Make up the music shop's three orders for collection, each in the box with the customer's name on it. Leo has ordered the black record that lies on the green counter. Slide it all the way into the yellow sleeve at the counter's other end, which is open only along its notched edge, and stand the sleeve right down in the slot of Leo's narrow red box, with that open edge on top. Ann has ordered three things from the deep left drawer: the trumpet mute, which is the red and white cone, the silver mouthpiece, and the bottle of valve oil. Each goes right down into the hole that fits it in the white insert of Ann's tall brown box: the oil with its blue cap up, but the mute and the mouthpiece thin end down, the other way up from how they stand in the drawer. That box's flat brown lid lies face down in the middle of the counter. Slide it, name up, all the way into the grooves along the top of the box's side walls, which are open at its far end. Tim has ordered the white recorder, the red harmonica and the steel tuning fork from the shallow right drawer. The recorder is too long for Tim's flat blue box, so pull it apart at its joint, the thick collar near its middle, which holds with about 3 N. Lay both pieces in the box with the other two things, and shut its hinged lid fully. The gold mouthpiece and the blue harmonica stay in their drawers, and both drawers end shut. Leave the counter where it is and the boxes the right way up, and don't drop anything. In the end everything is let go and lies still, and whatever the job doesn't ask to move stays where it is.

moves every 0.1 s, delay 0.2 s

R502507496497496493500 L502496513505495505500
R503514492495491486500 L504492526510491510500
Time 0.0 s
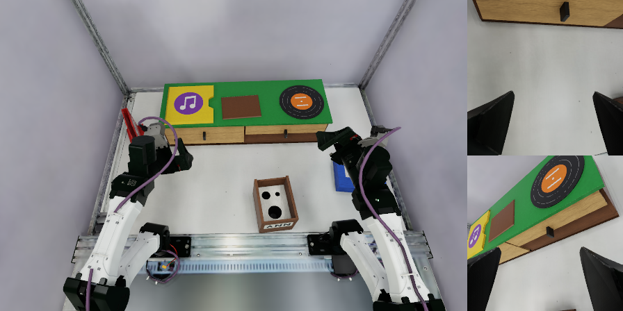C560 R574673370489518598575566497092 L452691361524555580594466495091

R507517489493489481500 L514493536513490514500
R509516488493488479500 L519493544516488516500
R506512488494488480500 L517492544516487515500
R506507489496488481500 L518492542516488515500
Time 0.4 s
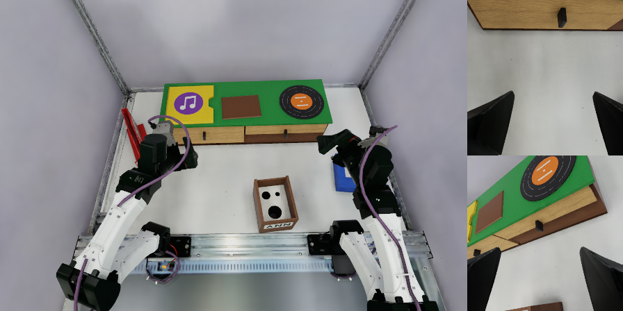C560 R577679368487526596583556496092 L458692366517554582597478494091

R507503490497488481500 L519492541516489514500
R510500491498489481500 L524491540516491514500
R507497493499491484500 L519485533515493510500
R509499492498490481469 L509478525513494506500
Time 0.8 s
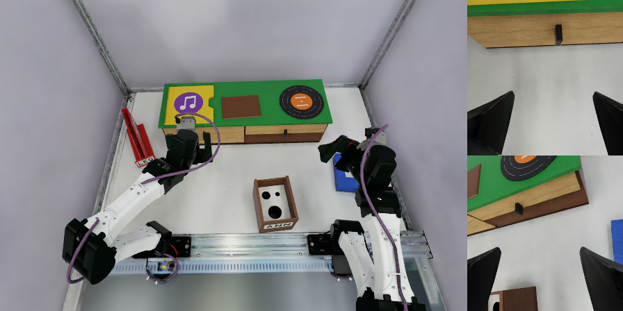C560 R581684365485535592591541499092 L466699376504552585600496498091

R513502490496489478469 L502469518512494501500
R520505488495489474477 L500465515512496498500
R522507487494488472500 L502470512510497498500
R521509486493486471500 L502475509508498498500
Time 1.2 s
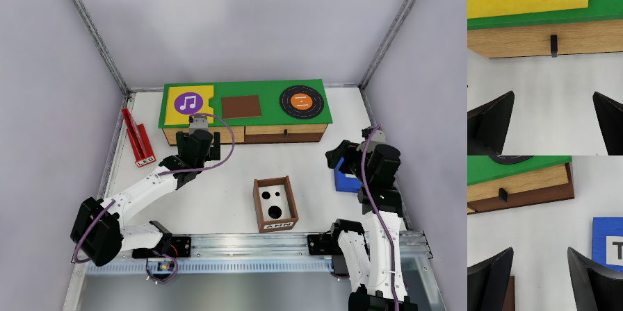C560 R585687363486543589597525504062 L468700380498548587600503501091

R520509487493485470500 L502476508507498498500
R520508487493485470500 L503479507506499498500
R521508487493485470500 L502485505505500499500
R522507488493486470500 L501493502
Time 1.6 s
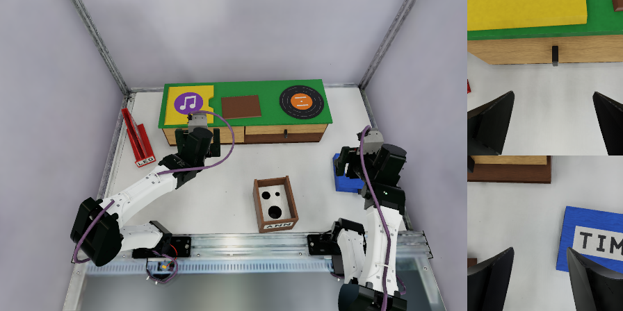C560 R592693359490554584599500512061 L468695382497544590600502503091

R524507488493487470500
R524507489493487470500
R525508488492489471500 L500501498
R525510488492489471500 L500502499
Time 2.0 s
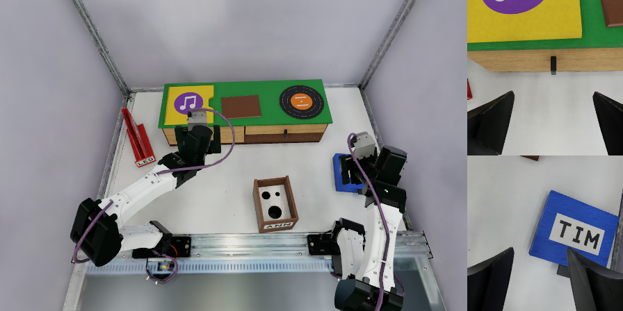C560 R597697356495562578594476525061 L468693383497541591600501503091

R525513487491489471500 L500503499
R526516486490490472500 L500503499
R525518485489490472500 L500503499
R525517486489490472500 L500503499
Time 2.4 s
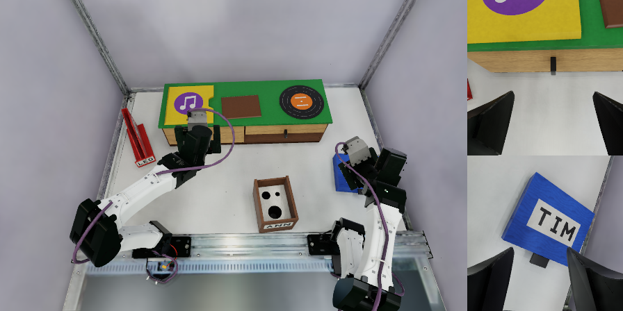C560 R604700354504567574582455537061 L468693383497541591600501503091

R525517486490490472500 L500503499
R525516486490489472500 L500503499
R525514487490489471500 L500503499
R523512490492490473500 L500503499
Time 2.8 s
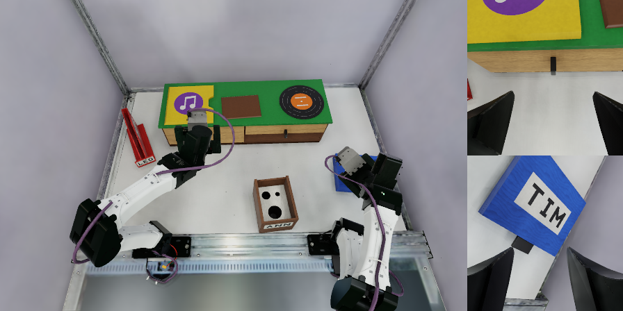C560 R609706350514572568565442549061 L468693383497541591600501503091

R521510492493491476500 L500503499
R518507494495493480500 L500503499
R516503496497495484500 L500503499
R514501497498497487500 L500503499
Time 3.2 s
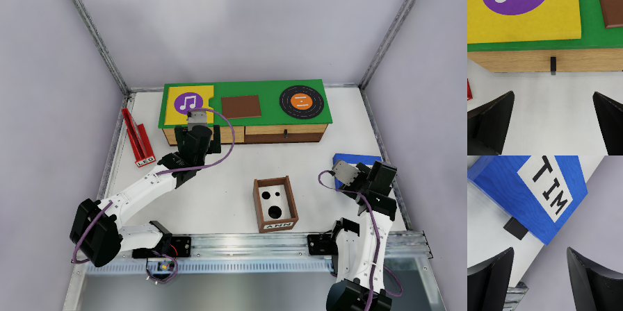C560 R614712346522574563547435560061 L468693383497541591600501503091

R512502498499497489500 L500503499
R510502498499498490500 L500503499
R510503497499498491500 L500503499
R510502497499498491500 L500503499
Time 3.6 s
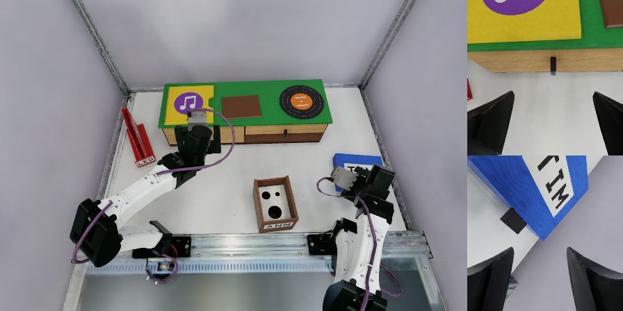C560 R616714345527573562538432563061 L468693383497541591600501503091

R508500499500499493500 L500503499
R506499500500500495500 L500503499
R505497501501500496500 L500503499
R504496502501500497500 L500502499
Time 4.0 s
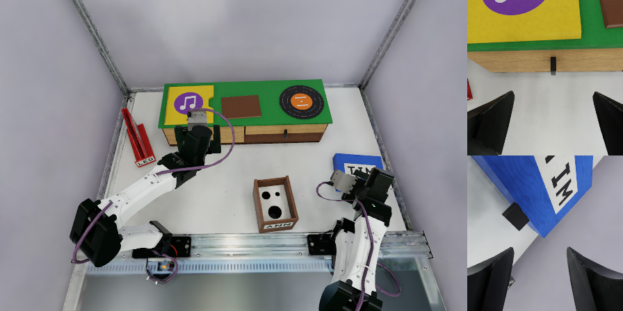C560 R618715344530573561534432565061 L468693383497541591600501503091

R504497502501500497500
R503497502
R503498501
R502498501
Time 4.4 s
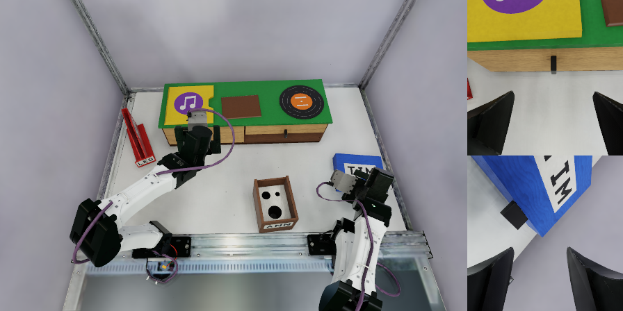C560 R618715344531572562533431564061 L468693383497541591600502503091

hold
hold
hold
hold
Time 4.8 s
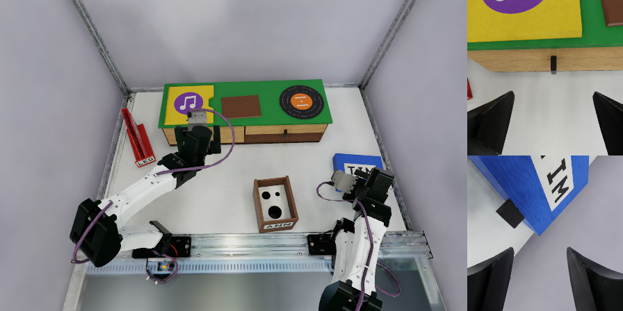C560 R619714345532572562532430564061 L468693383497541591600501503091

hold
R503509504504502499500 L501512502491501500460
R506517509508504497500 L502523504483502500460
R503530511506503498500 L502530510475502500460
R500534512504502499500 L501529517473501498481
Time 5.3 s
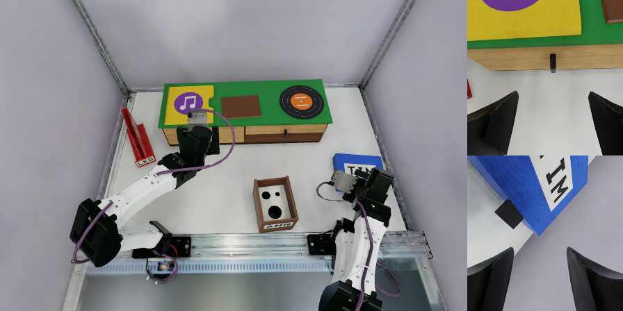C560 R619717345534570563532429563061 L469697382499547588600503500053

R499523519502501501500 L502522521475500497485
R500516523499501502500 L503519521477500496494
R502504520 L504516526482499496500
R503496516503502500500 L503514532487498496500
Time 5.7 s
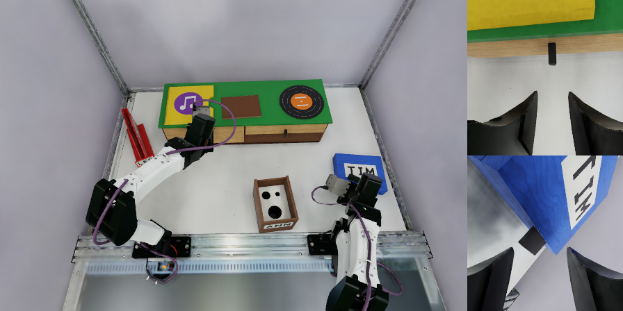C560 R618729348533573560531431566061 L468706387498568573600503500035

R504487512507503499500 L500515527491497497500
R503486510508502499500 L499515521494498498500
R501490507505502500500 L499507513498498498500
R500493505504501500500 L500498511
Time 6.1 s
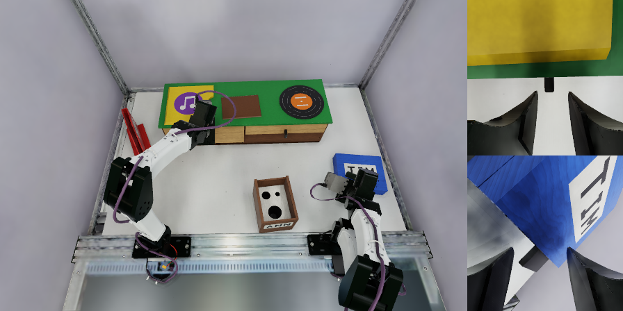C560 R619730350533573559532432566061 L469714394498578563600502501035

R499494504 L499492511502497498466
R500494503 L498491511503496498466
R500496502 L498492498503496498478
R501497502 L500492484503497498491
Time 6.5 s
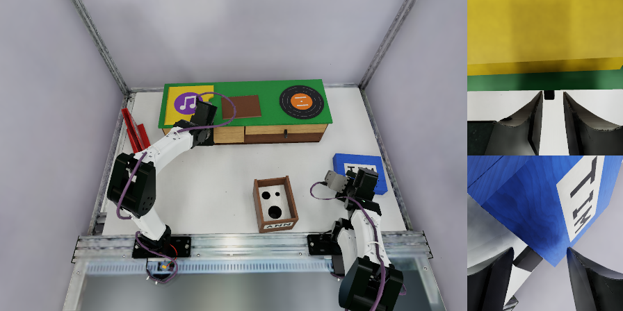C560 R619729351533572561532431564061 L468716393497579561600503501010

R501497502 L499493471502496498491
R501497502 L497493460502496498491
R501497502 L496493457501496499491
L496493457501496499491
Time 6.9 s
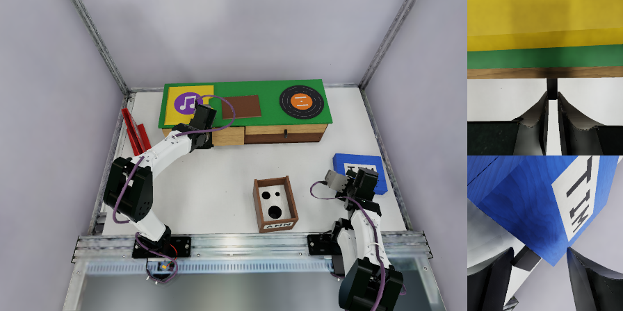C560 R619728351534571562533430563061 L468716387498579561600501501010

L497493459502496500491
L497493460502497500491
L497492466502497500491
L497492473502497500491
